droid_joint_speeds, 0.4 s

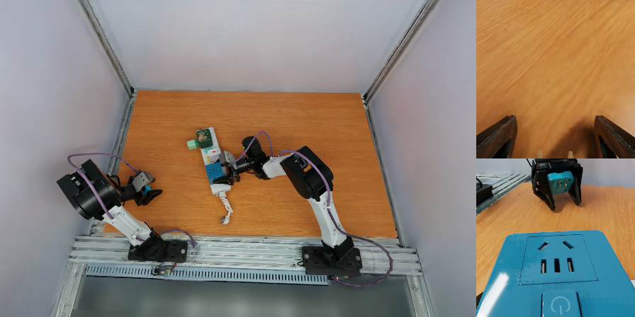R joints 39 133 70 34 -63 -26, 289 125 57, -26 94 -22, 97 26 -2, 62. L joints 46 106 40 -36 53 103, 244 363 16, 49 -64 -59, -79 -62 2, 59. Camera -137 24 999, 47 1 -88, 4 -100 1

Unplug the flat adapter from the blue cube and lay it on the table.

[0.00, 0.00, 0.00, 0.01, 0.00, 0.00, 0.53, 0.05, 0.17, -0.11, 0.28, 0.37, -0.03, 0.49]
